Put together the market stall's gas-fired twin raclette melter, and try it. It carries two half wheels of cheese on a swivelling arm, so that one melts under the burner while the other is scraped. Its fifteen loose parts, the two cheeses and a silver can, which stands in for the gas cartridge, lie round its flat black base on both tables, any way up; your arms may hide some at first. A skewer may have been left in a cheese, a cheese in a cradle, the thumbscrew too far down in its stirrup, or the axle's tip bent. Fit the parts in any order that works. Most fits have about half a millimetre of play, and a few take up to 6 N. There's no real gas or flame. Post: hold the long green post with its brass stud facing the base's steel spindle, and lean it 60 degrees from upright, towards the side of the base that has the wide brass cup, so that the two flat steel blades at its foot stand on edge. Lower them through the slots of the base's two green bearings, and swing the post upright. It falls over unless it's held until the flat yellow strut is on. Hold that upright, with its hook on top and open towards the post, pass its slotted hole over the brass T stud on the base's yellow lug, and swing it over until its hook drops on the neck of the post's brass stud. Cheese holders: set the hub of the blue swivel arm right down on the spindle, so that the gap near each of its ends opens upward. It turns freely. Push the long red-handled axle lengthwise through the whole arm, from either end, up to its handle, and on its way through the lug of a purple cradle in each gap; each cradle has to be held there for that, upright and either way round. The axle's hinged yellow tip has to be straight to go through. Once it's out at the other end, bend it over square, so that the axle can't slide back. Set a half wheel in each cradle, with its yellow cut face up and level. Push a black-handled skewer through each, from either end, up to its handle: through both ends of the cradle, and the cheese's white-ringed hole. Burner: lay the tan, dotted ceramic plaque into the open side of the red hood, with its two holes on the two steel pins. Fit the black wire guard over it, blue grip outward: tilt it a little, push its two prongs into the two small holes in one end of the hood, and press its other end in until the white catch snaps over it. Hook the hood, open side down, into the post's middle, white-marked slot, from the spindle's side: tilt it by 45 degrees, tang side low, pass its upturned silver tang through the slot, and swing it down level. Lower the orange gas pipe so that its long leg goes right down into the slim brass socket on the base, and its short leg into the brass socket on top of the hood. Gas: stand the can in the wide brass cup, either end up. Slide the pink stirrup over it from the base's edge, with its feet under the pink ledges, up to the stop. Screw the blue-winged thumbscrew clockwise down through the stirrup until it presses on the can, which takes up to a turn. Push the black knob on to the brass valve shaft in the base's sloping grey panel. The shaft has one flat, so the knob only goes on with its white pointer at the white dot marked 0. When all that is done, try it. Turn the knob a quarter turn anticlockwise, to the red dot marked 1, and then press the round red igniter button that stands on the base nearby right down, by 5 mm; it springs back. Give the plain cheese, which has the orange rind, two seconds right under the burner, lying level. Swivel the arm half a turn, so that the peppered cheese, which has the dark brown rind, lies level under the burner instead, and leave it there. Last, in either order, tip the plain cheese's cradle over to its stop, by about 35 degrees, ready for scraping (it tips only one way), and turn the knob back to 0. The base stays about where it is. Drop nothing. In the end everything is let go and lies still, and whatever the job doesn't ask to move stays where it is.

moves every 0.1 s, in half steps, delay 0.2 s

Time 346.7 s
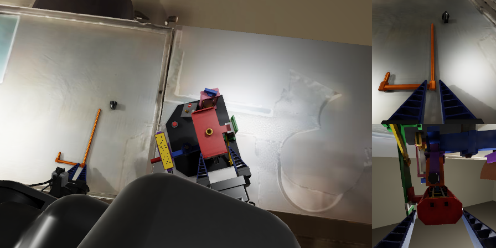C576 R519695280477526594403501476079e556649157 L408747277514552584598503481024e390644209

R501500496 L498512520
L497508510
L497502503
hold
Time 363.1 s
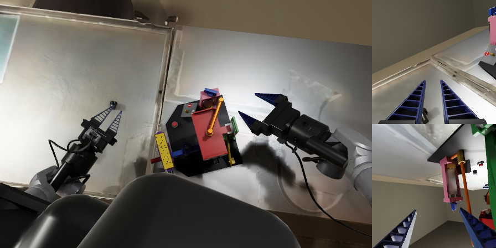C576 R545708319437552557431497428079e591624234 L440723319550502587583527451029e400658235

L460574501472460486500
L463564502478468491500
L469552502483474493500
L477534502488482496500
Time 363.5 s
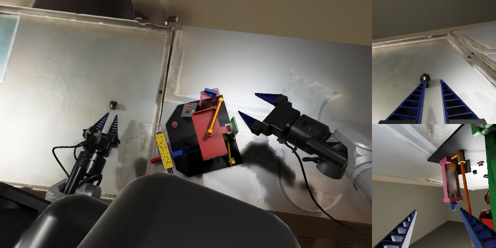C576 R545708319437552557431497428079e591624234 L432739319523519595596508475029e408662230

L485522499492488496500
L489510499497494499500
L494504500
L494502500
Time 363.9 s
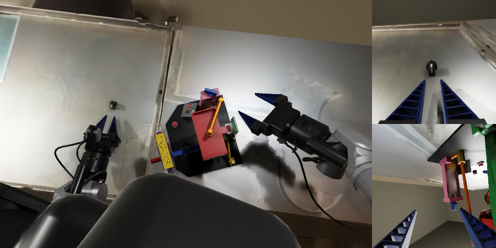C576 R545708319437552557431497428079e591624234 L429746320513526596599503486029e412663230

L496502499
hold
hold
hold
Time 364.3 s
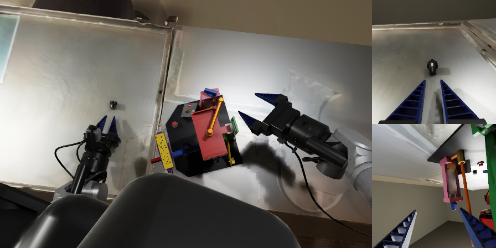C576 R545708319437552557431497428079e591624234 L429746320513526596599503486029e412664230

L499502511
L501502521
L502504529501498502500
L500506532
L501506534
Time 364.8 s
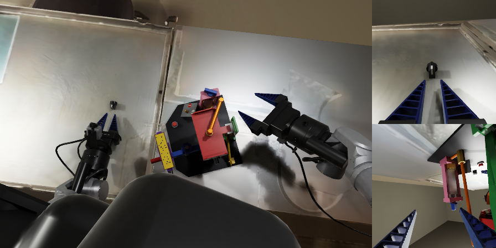C576 R545708319437552557431497428079e591624234 L429746323513526596599503486029e413664233

L500508532
L500508525
L500506519
L499504509
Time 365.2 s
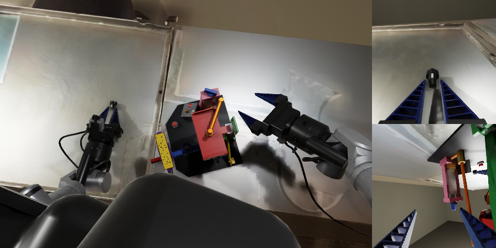C576 R545708319437552557431497428079e591624234 L430748329512526596599503487029e417665239

hold
hold
hold
L499502498500500500471
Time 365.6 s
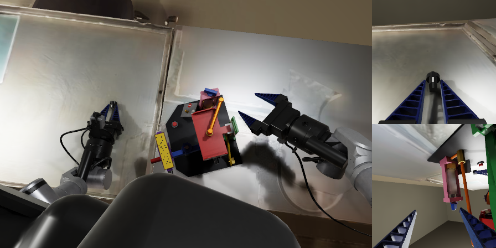C576 R545708319437552557431497428079e591624234 L430748331512526596599504487029e418665241

L500502500500500500471
L502500499500500500485
L502500499500500500487
L500500500500500500487
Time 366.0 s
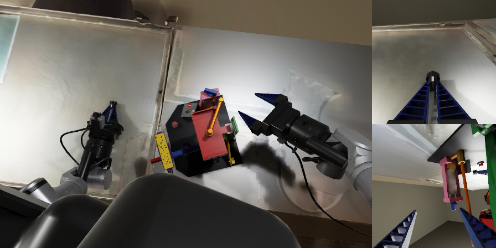C576 R545708319437552557431497428079e591624234 L430748331511526596599504487014e418665241

L500500500500500500487
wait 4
L500486500
L500474500
L492446494496506499490
L489430487490512501490
L478404474482526504490
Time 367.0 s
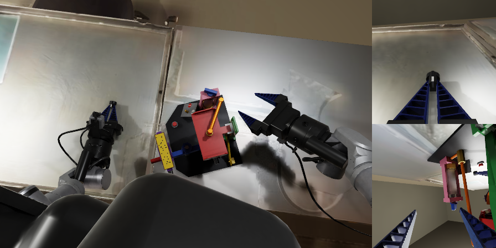C576 R545708319437552557431497428079e591624234 L430745330513528595599504486014e412663236

L477390464477538506490
L478386461476546510490
L490392459476550510490
L500420470484542508490
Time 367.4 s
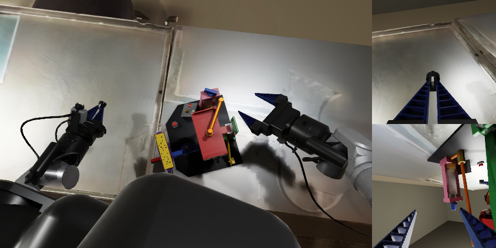C576 R545708319437552557431497428079e591624234 L424728323530544585593505464014e389647223

L512452475487534506490
L512462475487528506490
L510460480489528506490
L521454476488542508490
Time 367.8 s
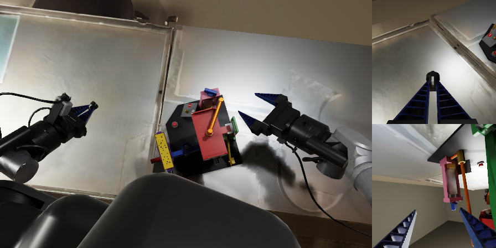C576 R545708319437552557431497428079e591624234 L423713318549556567579505439014e370619236

L531448472486554513490
L534462482491546510490
L531480487494534508490
L529486492496528508490
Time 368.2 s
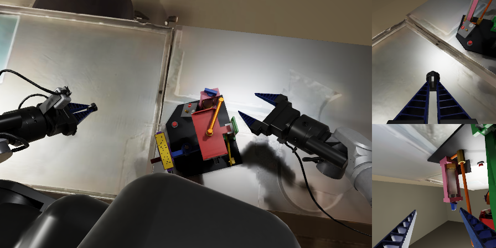C576 R545708319437552557431497428079e591624234 L427704313562565545556503417014e369597257

L530484496496528508490
L539492497496528508490
L547500503499528509490
L553502507501528508490
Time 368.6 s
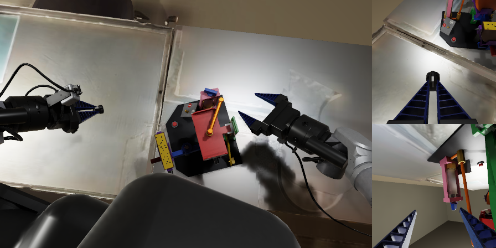C576 R545708319437552557431497428079e591624234 L433701311566570528537502407014e372591266

L551500508501528508490
L553508513501526508490
L560516513501524508490
L562518515501522508490
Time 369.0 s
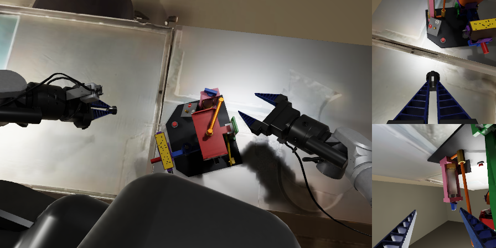C576 R545708319437552557431497428079e591624234 L443702312565575513516503401014e376594273

L562518515501522508490
L581536521502526512490
L604550525501530515490
L612556531500528513490
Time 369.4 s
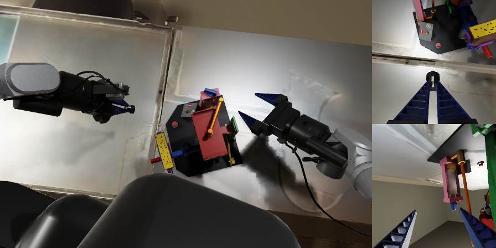C576 R545708319437552557431497428079e591624234 L455706314562579504502503400014e382599281

L604560538501524510490
L592558534501518508490
L581554533501514508490
L565544522500510506490
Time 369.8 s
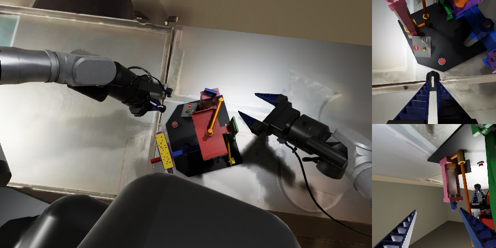C576 R545708319437552557431497428079e591624234 L480720319553584490479502402014e406612298

L551538512
L529528505
L516518499
L507508502
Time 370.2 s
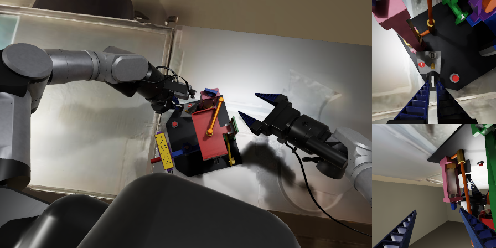C576 R545708319437552557431497428079e591624234 L492729322549586487473501404014e422621301

L504502499
hold
hold
hold
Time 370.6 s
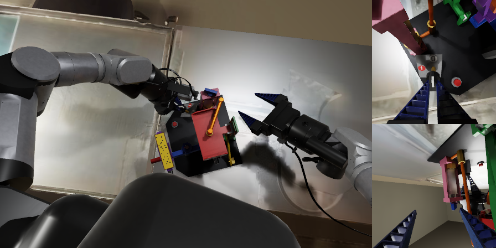C576 R545708319437552557431497428079e591624234 L494731322549586487473501404014e425623300

L504500499
L505502496
L507504496499502498490
L505504496
L504504501
L506506500
L508506497
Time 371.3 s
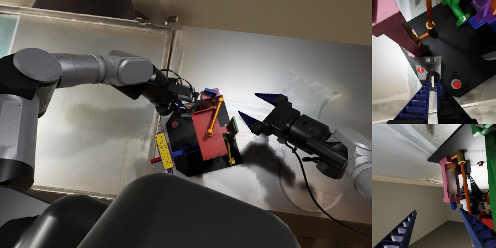C576 R545708319437552557431497428079e591624234 L495731322550586487473501404014e425624300

L506506498
L504504499
L506506500
L508506499
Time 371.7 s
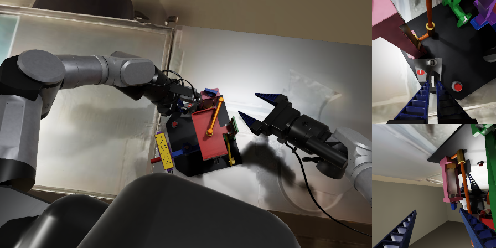C576 R545708319437552557431497428079e591624234 L496732321550586487473501404014e426625300

L508506497
L504504499
L504504499
L506504500
